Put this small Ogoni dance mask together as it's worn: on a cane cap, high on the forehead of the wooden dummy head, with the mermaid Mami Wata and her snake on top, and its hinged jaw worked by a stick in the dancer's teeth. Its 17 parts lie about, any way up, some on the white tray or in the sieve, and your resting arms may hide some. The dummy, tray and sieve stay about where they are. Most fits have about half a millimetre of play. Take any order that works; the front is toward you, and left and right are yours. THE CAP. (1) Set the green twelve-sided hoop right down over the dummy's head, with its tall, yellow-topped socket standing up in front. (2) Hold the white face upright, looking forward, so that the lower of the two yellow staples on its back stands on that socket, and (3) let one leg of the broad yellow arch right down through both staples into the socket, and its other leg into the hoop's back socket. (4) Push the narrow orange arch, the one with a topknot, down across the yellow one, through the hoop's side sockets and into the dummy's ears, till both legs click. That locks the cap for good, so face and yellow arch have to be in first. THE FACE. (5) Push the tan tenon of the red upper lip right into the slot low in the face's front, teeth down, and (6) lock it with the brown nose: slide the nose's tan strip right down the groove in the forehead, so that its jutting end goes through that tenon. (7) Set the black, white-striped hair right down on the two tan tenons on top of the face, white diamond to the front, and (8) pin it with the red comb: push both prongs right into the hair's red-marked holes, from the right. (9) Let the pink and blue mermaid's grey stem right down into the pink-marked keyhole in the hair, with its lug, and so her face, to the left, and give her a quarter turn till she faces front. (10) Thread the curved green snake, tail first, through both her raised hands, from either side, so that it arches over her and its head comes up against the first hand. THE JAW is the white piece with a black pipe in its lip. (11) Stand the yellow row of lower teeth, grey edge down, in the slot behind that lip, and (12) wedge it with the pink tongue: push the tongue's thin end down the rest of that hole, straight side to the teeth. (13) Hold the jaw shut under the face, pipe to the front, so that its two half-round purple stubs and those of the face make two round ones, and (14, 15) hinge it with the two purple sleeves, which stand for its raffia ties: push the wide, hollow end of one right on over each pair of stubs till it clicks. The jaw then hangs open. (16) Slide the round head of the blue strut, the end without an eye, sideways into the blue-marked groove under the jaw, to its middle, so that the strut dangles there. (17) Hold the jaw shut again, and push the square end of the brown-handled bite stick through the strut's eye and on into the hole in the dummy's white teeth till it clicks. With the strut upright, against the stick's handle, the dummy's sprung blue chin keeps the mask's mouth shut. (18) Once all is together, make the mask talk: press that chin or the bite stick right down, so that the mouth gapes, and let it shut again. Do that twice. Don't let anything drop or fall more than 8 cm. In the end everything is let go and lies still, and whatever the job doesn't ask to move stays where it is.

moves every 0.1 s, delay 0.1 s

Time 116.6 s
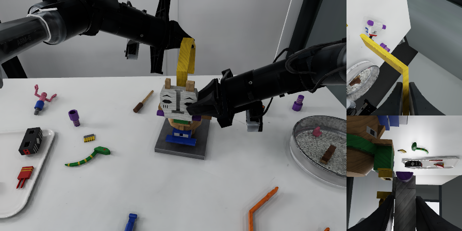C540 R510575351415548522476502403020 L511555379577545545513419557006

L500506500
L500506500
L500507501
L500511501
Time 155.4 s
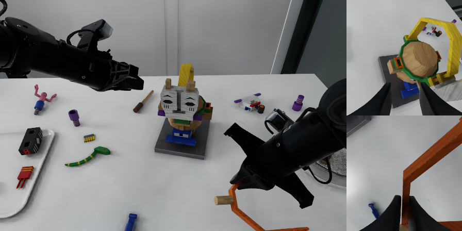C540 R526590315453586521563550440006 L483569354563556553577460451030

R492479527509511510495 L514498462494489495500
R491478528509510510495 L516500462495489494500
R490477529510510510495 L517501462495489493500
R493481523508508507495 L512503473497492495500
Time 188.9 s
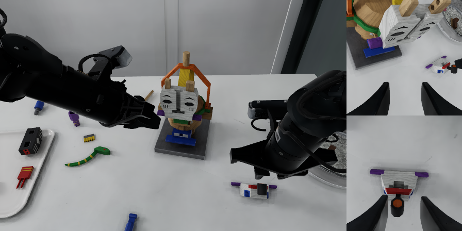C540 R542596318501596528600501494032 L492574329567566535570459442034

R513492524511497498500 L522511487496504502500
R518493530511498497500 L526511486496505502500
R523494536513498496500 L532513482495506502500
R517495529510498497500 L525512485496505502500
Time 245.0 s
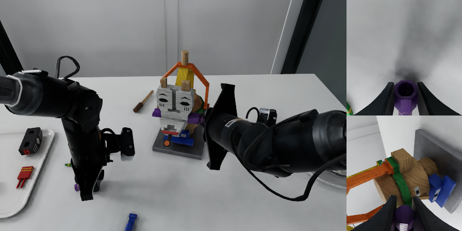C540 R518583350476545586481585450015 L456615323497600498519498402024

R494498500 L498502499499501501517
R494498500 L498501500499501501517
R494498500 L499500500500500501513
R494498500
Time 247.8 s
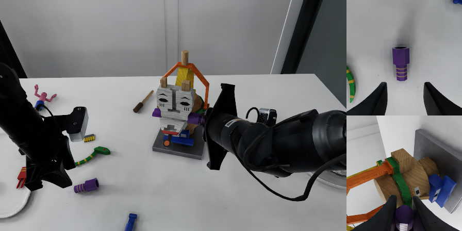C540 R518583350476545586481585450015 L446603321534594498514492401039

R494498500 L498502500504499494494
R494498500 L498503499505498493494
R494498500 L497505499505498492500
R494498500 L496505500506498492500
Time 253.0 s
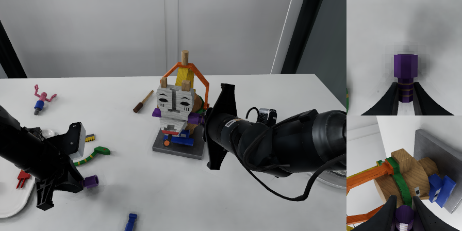C540 R518583350476545586481585450015 L449611323545589512516506401015

R494498500 L518464520519513505490
R494498500 L522464531520513506490
R494498500 L523467538520512505490
R494498499 L521470540519510504490
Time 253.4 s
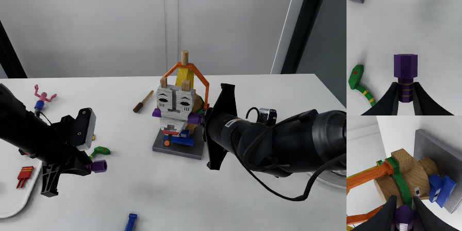C540 R518583350476545586481585450015 L455603328543588520501521402015

R494498500 L519473539517508503490
R494498500 L519476539516508503490
R494498500 L518478539516508503490
R494498500 L518477540516508503490
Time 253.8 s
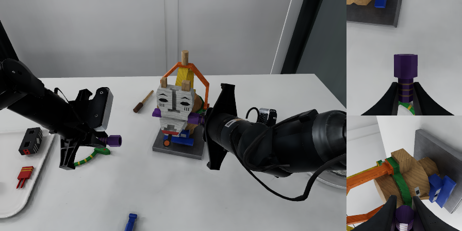C540 R518583350476545586481585450015 L462595340543585531491538408015

R494498499 L512483528512505503490
R494498500 L513484525511505503490
R494498500 L514485522511506503490
R494498500 L515485523512506502490
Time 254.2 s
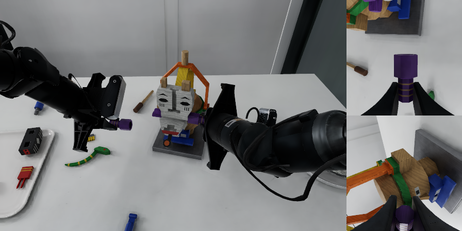C540 R518583350476545586481585450015 L467592348544582538483549414015

R494498500 L514485521511505502490
R494498500 L510487517509504502490
R494498499 L510489511506502501490
R494498500 L510492507505502501490
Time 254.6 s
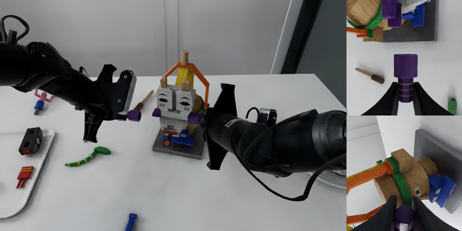C540 R518583350476545586481585450015 L471589353545579542477555420015

R494498500 L510493505504501500490
R494498500 L509493505503501500490
R494498499 L508493505503500500490
R494498499 L508493505503500500490
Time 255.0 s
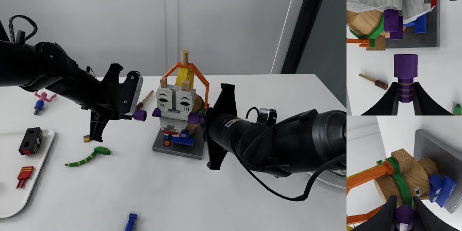C540 R518583350476545586481585450015 L475589353545579542474557422015

R494498500 L507493504503500500490
R494498500 L505493505503500500490
R494498500 L502493506503499500490
R495498500 L500493506503499500490
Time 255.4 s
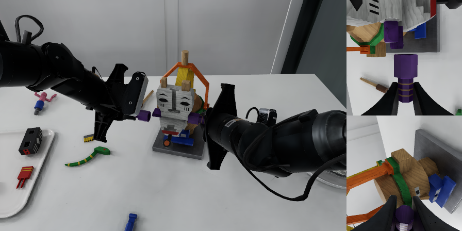C540 R518583350476545586481585450015 L477589353545579542473557422015

R495499499 L500493506
R494499499 L500493506
R495498500 L500493505
R495498500 L500494504
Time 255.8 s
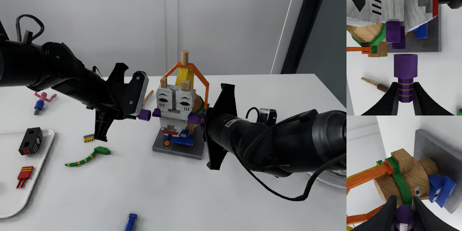C540 R518583350476545586481585450015 L477588354545578543473558423015

R494498499 L500496503
R494498499 L500497502
R494498500
R495498500
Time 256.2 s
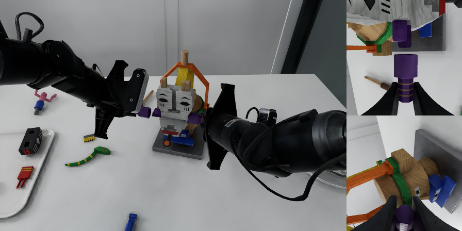C540 R518583350476545586481585450015 L477588355545578544474559423015

R495498500
R495499499 L501500500
R495498499 L502500500501499500490
R494498500 L503500500
R494498500 L502501500
R495498499
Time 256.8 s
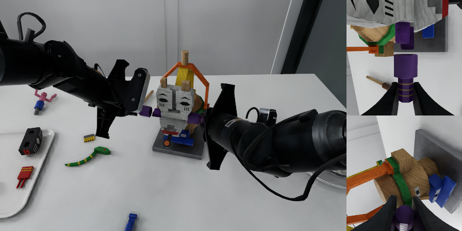C540 R518583350476545586481585450015 L478587355545577546474560424015

R495498500
R495498500 L500502499
R494498500 L500502498
R494498499 L501502498
R495498499 L503502498
R495498500 L504502497
R495498500 L504502497
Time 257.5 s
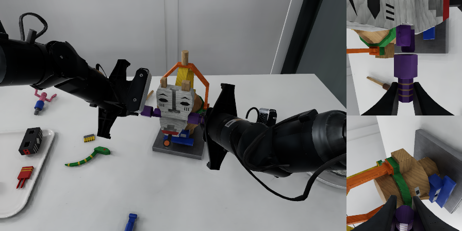C540 R518583350476545586481585450015 L478587355545577546474560424015

R495498500 L504501498
R495498500 L504501498
R494498499 L503501499
R494499499 L502501500
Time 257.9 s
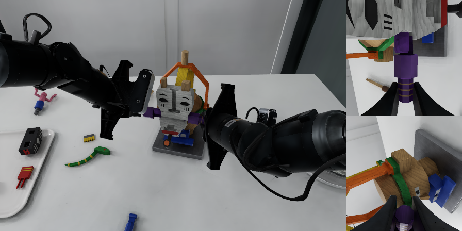C540 R518583350476545586481585450015 L480587354545577545474560424015

R495498500 L501500500
R495498500 L500499500
R495498500 L500498500
R495498500 L500496500
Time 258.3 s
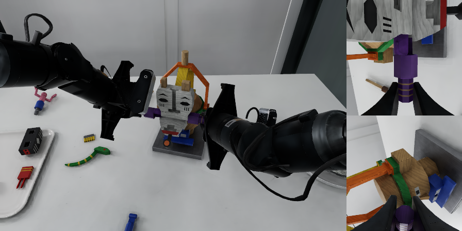C540 R518583350476545586481585450015 L480587354544577545474559424015

R495498500 L500496500
R495498499 L501495499
R495498500 L501495499
R495498500 L501494498
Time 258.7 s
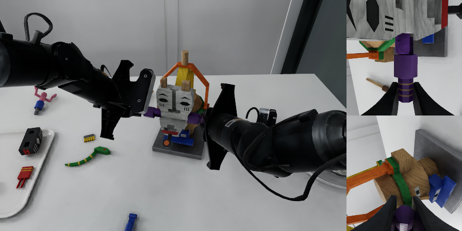C540 R518583350476545586481585450015 L480587354544577546475560424015

R495498500 L501494498
R494499499 L501495498
R495498499 L501495498
R495498500 L501495498
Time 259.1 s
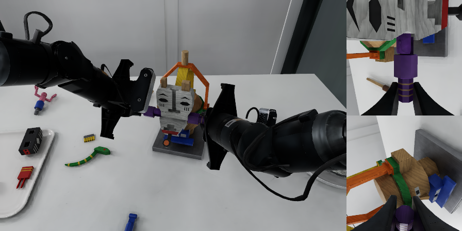C540 R518583350476545586481585450015 L480587354544577546475559424015

R495498500 L501495498
R494499499 L501496499
R494498499 L500498499
R495499500
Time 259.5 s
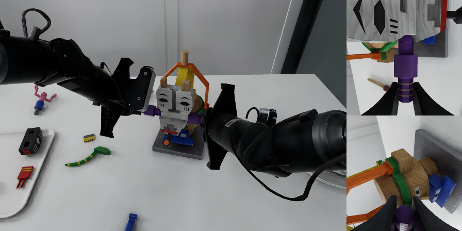C540 R518583350476545586481585450015 L480586354544577545474559424015

R495498500
R495498499
R495498500 L500500499
R495498500 L501500499500499500490
R494499499 L501500498
R494499499 L502500498501498500490
R495498500 L505500497
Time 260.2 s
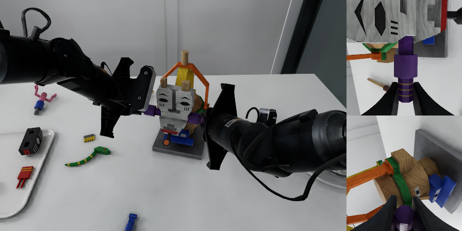C540 R518583350476545586481585450015 L480585353544578545475559424015

R495498500 L507500497
R495498499 L506500498
R495498499 L508500497
R494498500 L510500497
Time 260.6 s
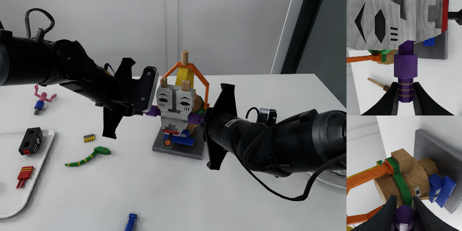C540 R518583350476545586481585450015 L481585353543577547475560424015

R494498500 L509501497
R495499499 L508501497
R495498499 L508501497
R494498499 L509501497
